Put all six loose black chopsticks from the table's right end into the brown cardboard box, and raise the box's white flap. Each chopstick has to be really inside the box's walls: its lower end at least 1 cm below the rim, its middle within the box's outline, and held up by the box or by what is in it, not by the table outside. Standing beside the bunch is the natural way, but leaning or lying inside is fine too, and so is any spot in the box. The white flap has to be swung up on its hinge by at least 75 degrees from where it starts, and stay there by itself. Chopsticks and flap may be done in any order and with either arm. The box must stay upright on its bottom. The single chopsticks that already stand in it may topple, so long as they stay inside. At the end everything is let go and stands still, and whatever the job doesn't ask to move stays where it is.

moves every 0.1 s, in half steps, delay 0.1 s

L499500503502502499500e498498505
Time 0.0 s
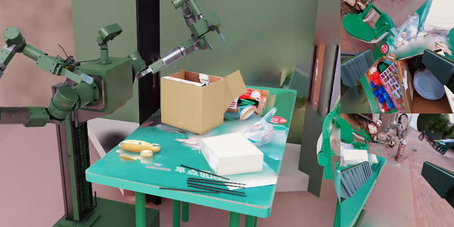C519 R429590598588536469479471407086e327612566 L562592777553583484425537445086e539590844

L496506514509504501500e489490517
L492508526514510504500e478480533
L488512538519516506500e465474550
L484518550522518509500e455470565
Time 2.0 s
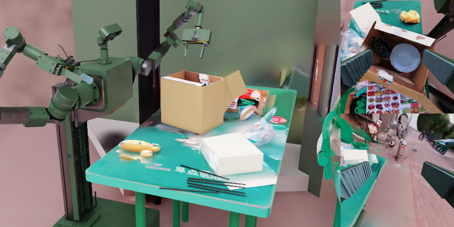C519 R429590598588536469479471407086e327612566 L531613803484582445405502531086e497597896

hold
hold
hold
R523514511486492507500 L490536478500502500460
R545526520470484517500 L482568453500502500460
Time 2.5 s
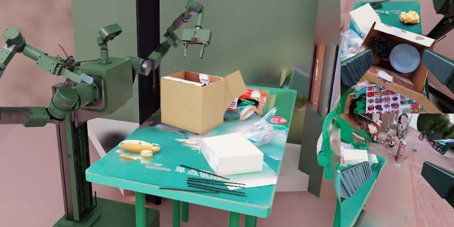C519 R429591599588536470481469407086e327611566 L530614802483581445405502531078e497597896

R564540531456478526500 L474592437501502502460
R576546535449474529500 L473604429501502502460
R578554534447472529500 L474602433500500500460
R576556535447470531500 L474594439500500500478
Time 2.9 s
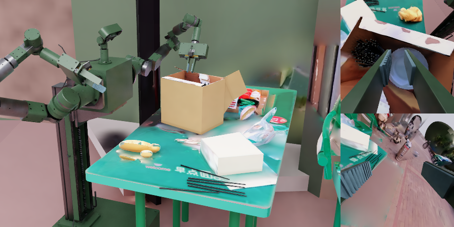C519 R443599605586542472504439421086e329597570 L526633788483581445405502533012e500601896

R571558534447468531500 L481572452
R568558531447468531500 L487556464
R566560530447466529500 L491532474
R563562529447464529500 L490514478
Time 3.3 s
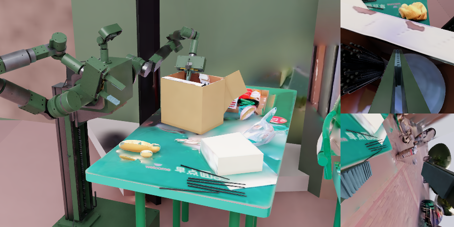C519 R458610612583550474535418455086e337575576 L522647779482581444405502533000e502601895

R559564528449464530500 L493480487
R556566527449464530500 L497452497
R551568525449460529500 L492440490
R548568523450458528500 L485442482
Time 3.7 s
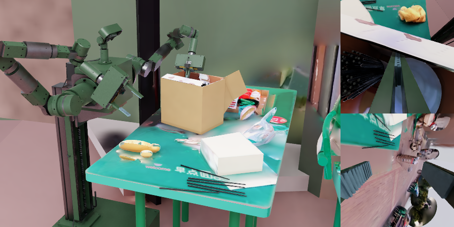C519 R471623618579557475559419502086e356554584 L521642776482581444405501532000e503596892

R544570523452458527500 L474454469
R541572522453458529500e613446543 L466464459
R538572518452456527500 L459482451
R536572517454456527500 L456498448
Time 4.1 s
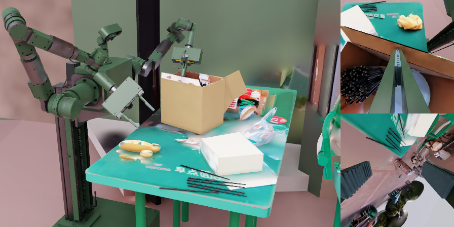C519 R480637623574564478565441548086e379542591 L515633769482581444405501532000e503586888

R531574517456454526500 L459506451e516468467
R529576515456452526500 L463506456e518474468
R523576511458454525500 L479504476
R520576510460454525500 L494502494
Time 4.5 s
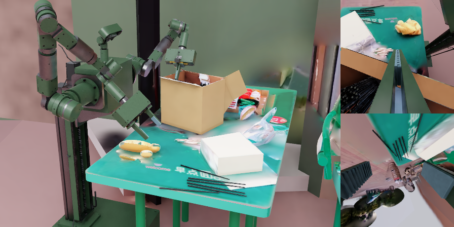C519 R487652626569570480550475583086e402538598 L507633759482581444405502532000e505579882

R515562507469462519500
R511550507476470515500
R504526505486484507500 Le511514500
R501508502 Le511514500
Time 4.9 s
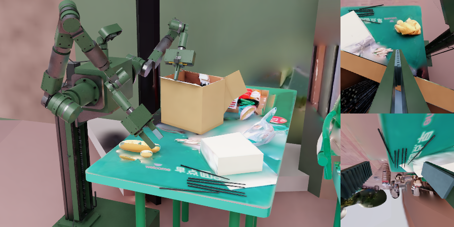C519 R490664628564575481528499596086e418539604 L507633759482581445406502533000e505578881

hold
hold
hold
hold
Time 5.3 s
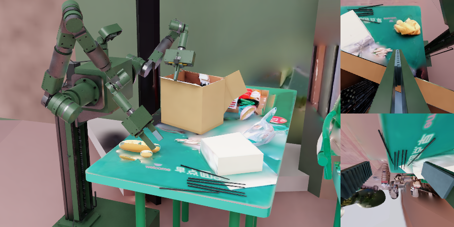C519 R490664628564575481528501596086e421539604 L507634759482581445405501533000e506579881

R518514498 L506472506
R539528495 L511444513
R556544491 L523418530500500500514
R566550490 L534404543502502499507
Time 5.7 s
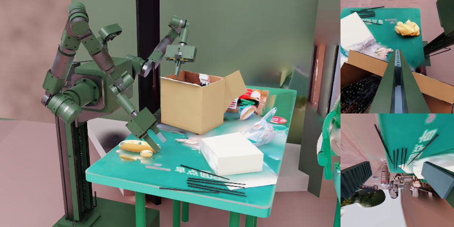C519 R496667628564574481527500596086e427542604 L509626761482582445405500532003e505579881

R573556489 L554416568506506498513e503516508
R575558491 L567434589508508497513e510526509
R569554493501498502500 L576448603508508497524
R565552492 L579454606509508497519
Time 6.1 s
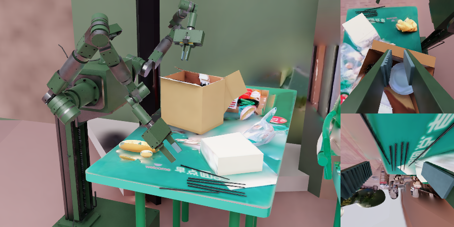C519 R511678625564574481527500596086e444552602 L520609777481584449407501537027e505581883

R555542493 L582456607509508497525
R542536494 L582456607509510497519
R522518497 L579458606509510497523
R504506501 L576458603509508497517
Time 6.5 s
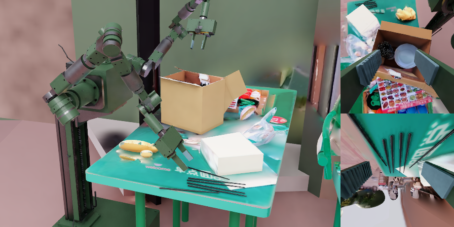C519 R522686624564575482527500596086e453560601 L538599800480588456410502544064e506581882

L563466584508506497516
L550474565506504498510
L526486533
L507496508
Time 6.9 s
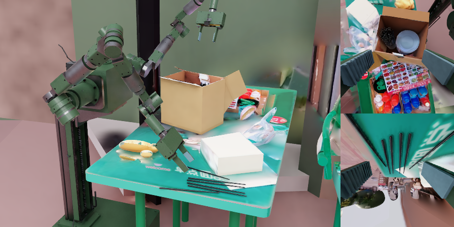C519 R522687624564575482527500596086e454561600 L550593816480590461412502548085e508577878

hold
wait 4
R511524496
R523548492
R523560492
